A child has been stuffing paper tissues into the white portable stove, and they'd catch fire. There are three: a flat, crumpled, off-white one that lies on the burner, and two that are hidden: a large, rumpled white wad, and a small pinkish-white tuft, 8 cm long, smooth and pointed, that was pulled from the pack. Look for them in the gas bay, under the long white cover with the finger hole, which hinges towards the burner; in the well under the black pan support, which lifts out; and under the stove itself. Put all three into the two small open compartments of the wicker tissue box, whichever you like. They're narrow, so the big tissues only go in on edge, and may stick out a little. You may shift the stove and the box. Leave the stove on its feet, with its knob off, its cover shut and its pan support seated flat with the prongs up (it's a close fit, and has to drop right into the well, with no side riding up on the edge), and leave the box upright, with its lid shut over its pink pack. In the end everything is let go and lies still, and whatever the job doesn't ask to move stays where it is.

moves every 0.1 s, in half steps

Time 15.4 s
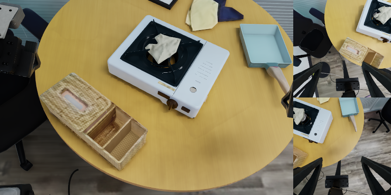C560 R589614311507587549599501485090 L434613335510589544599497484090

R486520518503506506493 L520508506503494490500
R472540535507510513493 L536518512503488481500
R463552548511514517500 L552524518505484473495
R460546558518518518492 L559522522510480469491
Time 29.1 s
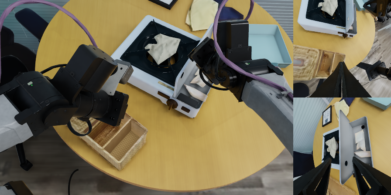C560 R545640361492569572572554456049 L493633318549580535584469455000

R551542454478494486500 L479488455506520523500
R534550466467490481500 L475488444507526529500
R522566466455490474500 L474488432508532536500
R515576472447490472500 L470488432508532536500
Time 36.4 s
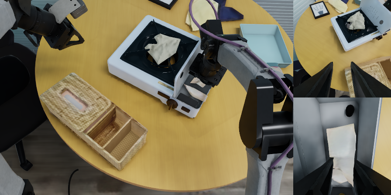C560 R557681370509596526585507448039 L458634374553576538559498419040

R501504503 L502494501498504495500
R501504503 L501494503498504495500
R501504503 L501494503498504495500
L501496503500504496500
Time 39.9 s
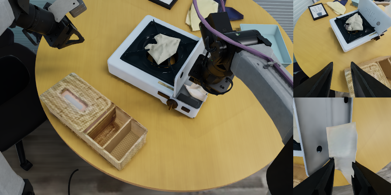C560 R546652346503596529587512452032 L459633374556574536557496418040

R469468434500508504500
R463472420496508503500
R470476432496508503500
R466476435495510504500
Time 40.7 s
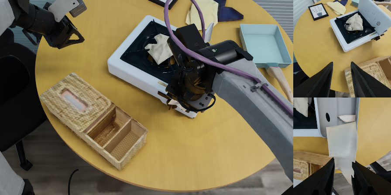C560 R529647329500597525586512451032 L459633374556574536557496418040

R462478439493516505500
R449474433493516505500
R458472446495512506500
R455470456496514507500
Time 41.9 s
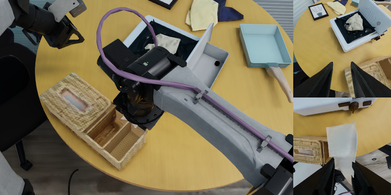C560 R499646316497598518581513443032 L458633374556575536557497418040

R439506488488512505500
R428508491488512505500
R442510485489508503500
R453508482487508502500
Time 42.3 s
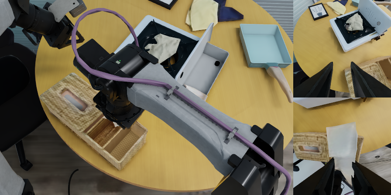C560 R488647317495599516579514441032 L458633374556575536557497418040

R465504484488508501500
R467502490490508502500
R472506485490506502500
R480506483488506501500
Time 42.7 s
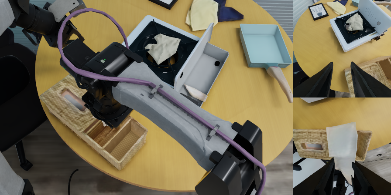C560 R481648317493599514578514439032 L458633374556575536557497418040

R484504483489506499500
R485502485491506500500
R488504485491504500500
R489504483491504500500
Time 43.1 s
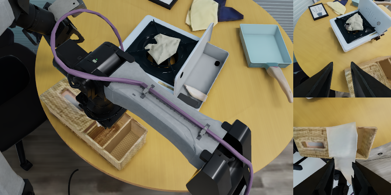C560 R478648317493599513577514438032 L458633374556575536557497418040

R488504485491504500500
R491502486492504498500
R498502487492504498500
R503502486492502498500
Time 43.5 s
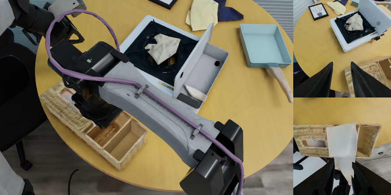C560 R476649317493599513577514438032 L458633374556575536557497418040

R507502486492502498500
R506502485494502499500
R505500487494502499500
R506500489494502499500
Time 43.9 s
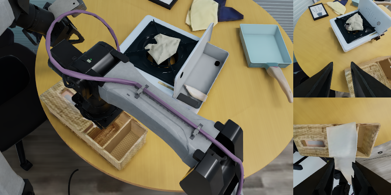C560 R476649317493599511577513437032 L458633374556575536557497418040

R506500489
R503500495
hold
hold
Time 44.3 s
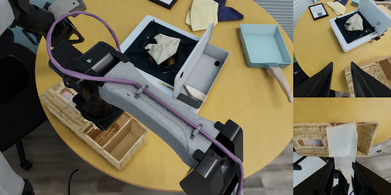C560 R477649315493599509576511436032 L458633374556575536557497418040

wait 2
R503510499487498507500
R505522498475498514500
R507538495464496517500
R510550498459496517500
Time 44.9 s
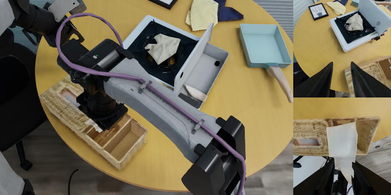C560 R478651314488599498575507435032 L458633374556575536557497418040

R503556499467494512500
R494562495474492507500
R490564493480492503500
R492560494483494502500
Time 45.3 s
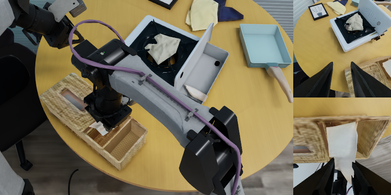C560 R478659314486598485576501434032 L458633374556575536557497418040

R494554499489496503500
R495548502492496503500
R496536503496496503500
R495532506
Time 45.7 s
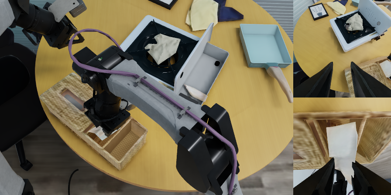C560 R478664313486597481576499435032 L458633374556575536557497418040

R499532506
R499532506498498504500
R500528504
R499528506
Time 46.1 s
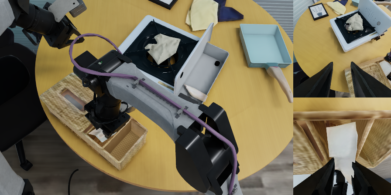C560 R477667313485597481576499435032 L458633374556575536557497418040

R498526508
R497528510
R501524507
R502522505
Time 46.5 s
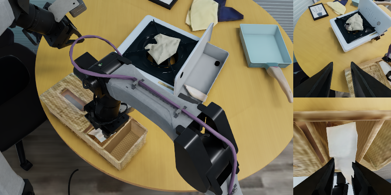C560 R477669313484597481576500435032 L458633374556575536557497418040

R504520505
R504516505
R504516505
R505516503
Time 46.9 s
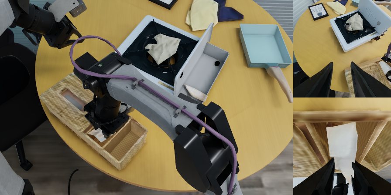C560 R477669314484597481577500436032 L458633374556575536557497418040

R505516503
R504510502
hold
hold
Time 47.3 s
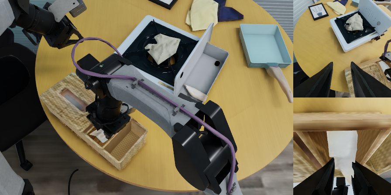C560 R477671314485597480577499436032 L458633374556575536557497418040

hold
hold
R497498501500500500514
R497498501500500500506
hold
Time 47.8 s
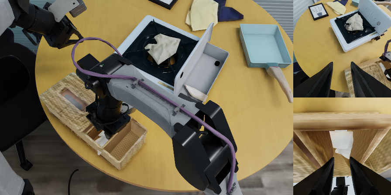C560 R478671314485597480577499436035 L458633374556575536557497418040

hold
hold
R496482503
R495464504
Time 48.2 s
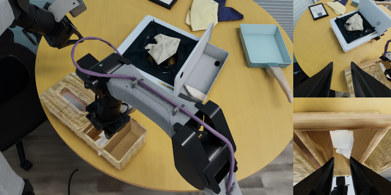C560 R477670314485597479577498436036 L458633374556575536557497418040

R496434503504500505500
R500410500509500509500
R533416497507512508500
R564420495506524505500
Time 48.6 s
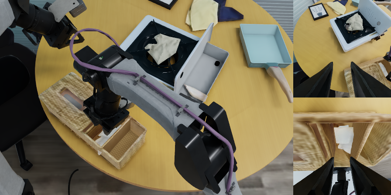C560 R478664315483597481576500435037 L458633374556575536557497418040

R573426495504528505500
R578438502505534503500
R579456505505538503500
R573472498503534499500
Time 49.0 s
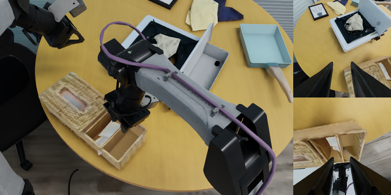C560 R490658315481597483565500424037 L458633374556575536557497418040

R577472500503538499500
R579468505505540498500
R573468502505536498500
R580468506505538498500
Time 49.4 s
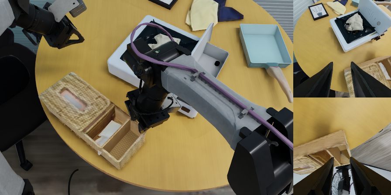C560 R501657316479597485551498414037 L458633374556575536557497418040

R583472510504540497500
R580476506505536496500
R583478514505538496500
R585480520505536494500
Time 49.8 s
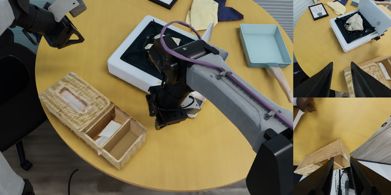C560 R513656319478597488534496406037 L458633374556575536557497418040

R584482521505536494500
R585484531505536494495
R582488536504534493495
R582488541505534494495
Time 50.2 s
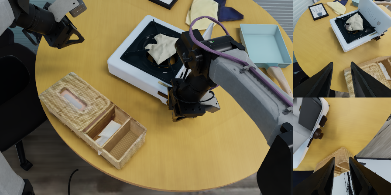C560 R525656325477597492517496401032 L458633374556575536557497418040

R559488529505524494500
R555490538505524494494
R555492549505524496495
R563498560503528495500
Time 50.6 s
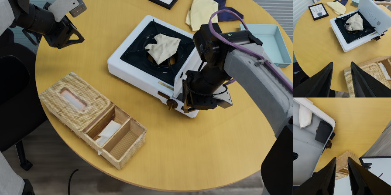C560 R534656333477597497505498400026 L458633374556575536557497418040

R555500542501524494500
R547502543499522493500
R543500552501524494500
R543500565501526494500
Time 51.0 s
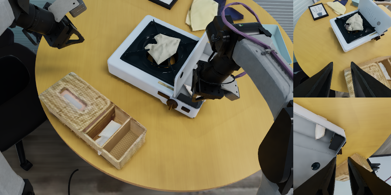C560 R540657343477597500494499400026 L458633374556575536557497418040

R541502546498522495500
R535502536497520494500
R525498526497516494500
R520496526497516494500
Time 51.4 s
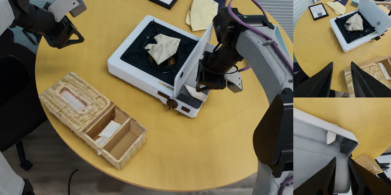C560 R544659351478597502485499401026 L458633374556575536557497418040

R520498522497514494500
R523498517497514494500
R521498511497512494500
R519498508497512494500
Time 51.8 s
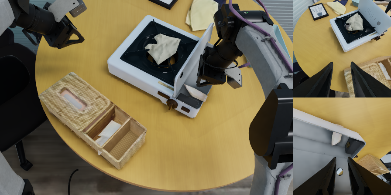C560 R546659356478598504481499402026 L458633374556575536557497418040

R517496507497510494500
R517496507497510494500
R519496508497510494500
R517496502496510495500
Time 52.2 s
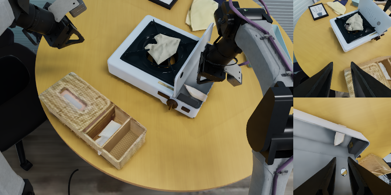C560 R547660359478598504479500402026 L458633374556575536557497418040

R515496497496508495500
R514496491496506495500
R512494490496506495500
R511494492497506494500
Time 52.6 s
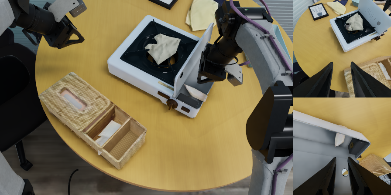C560 R547660359479598504478499403026 L458633374556575536557497418040

R511494492497506494500
R510496494498504495500
R507496495
R504496497
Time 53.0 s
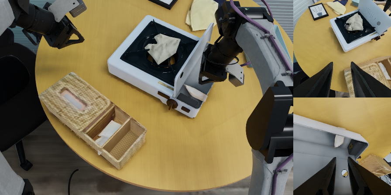C560 R548660358481598503476498403026 L458633374556575536557497418040

R503496499
R501496498
R500496500
R500496500
R500496500
R500496500
R500496500
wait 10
R498520504500504500500
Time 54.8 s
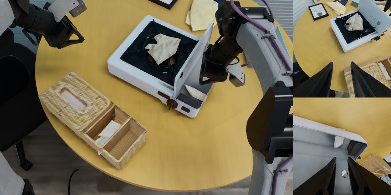C560 R549660358481598503475498403026 L458633374556575536557497418040

R498544504496508498500
R499564506496510495500
R496572512497510494500
R494572515497508494500
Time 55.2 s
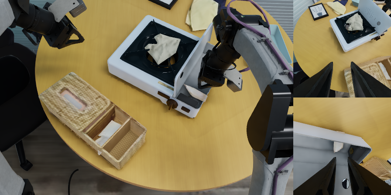C560 R549666358483598502472497404026 L458633374556575536557497418040

R493572517496506491500
R491574513493504492500
R489580508489502490500
R488574501489500492500
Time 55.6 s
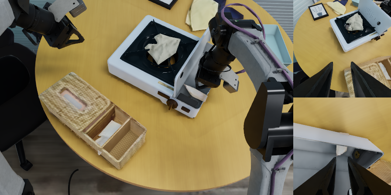C560 R549671360485599504469499405026 L458633374556575536557497418040

R491566500490500493500
R492560498489500494500
R494558499489500494500
R494560499489500494500
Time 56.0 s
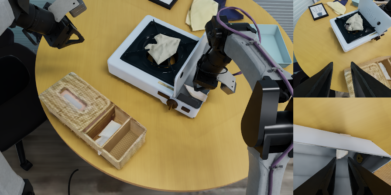C560 R549675361487599503469498405026 L458633374556575536557497418040

R491560500489500494500
R490556502491500495500
R491552500491500495500
R492546498491500495500
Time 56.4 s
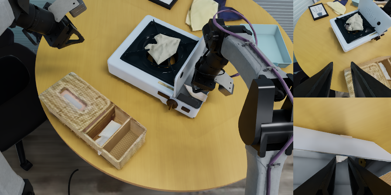C560 R548678361488599502469498405026 L458633374556575536557497418040

R494540499491498495500
R493538496493498496500
R492536498493498496500
R492534498493498496500
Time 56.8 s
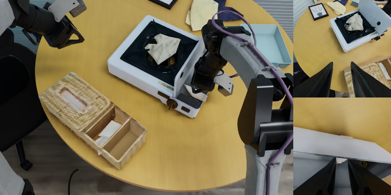C560 R548680361489599501469497405026 L458633374556575536557497418040

R495532497493500496500
R496518498
hold
R502492505
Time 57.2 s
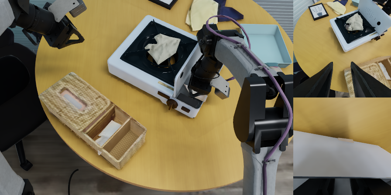C560 R547684360490599498469495405026 L458633374556575536557497418040

R501492503
R502494501
hold
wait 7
R500498500500500500495
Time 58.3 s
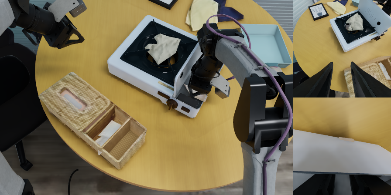C560 R547683361490599498469495405025 L458633374556575536557497418040

R500496500500500500495
R500498500502500501492
R500498500502500501492
R500498500502500501492
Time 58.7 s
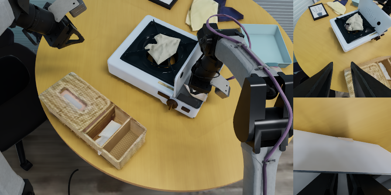C560 R547683361490599498469495405014 L458633374556575536557497418040

R500498500502498501493
R498498499502498501494
R498498499500498500495
R498498499500500500495
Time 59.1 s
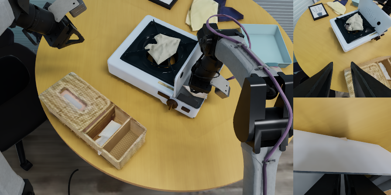C560 R547683361490599498469495405005 L458633374556575536557497418040

R500498500500500500495
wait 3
R498476499503500504506
R497452501503500506500
R496422498505496512500
